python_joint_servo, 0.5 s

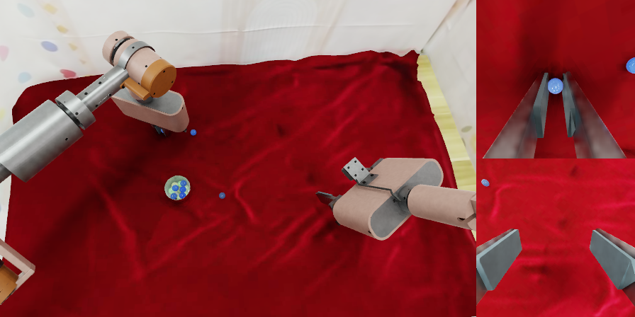R joints 116 -88 -108 -105 19 100 -11, 433 -142 113, 40 30 -87, 61 -79 1, 67. L joints -135 -92 144 -53 -32 82 -19, 611 200 12, 6 -3 -100, -38 -92 0, 12. Camera 258 61 695, 37 -4 -93, -4 -100 2
right.servo_j([2.029, -1.528, -1.885, -1.833, 0.336, 1.739, -0.198])
right.gripper.move(0.067)
left.servo_j([-2.354, -1.609, 2.507, -0.922, -0.564, 1.431, -0.339])
left.gripper.move(0.012)

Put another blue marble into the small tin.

right.gripper.move(0.068)
left.servo_j([-2.367, -1.608, 2.516, -1.023, -0.590, 1.586, -0.394])
left.gripper.move(0.008)
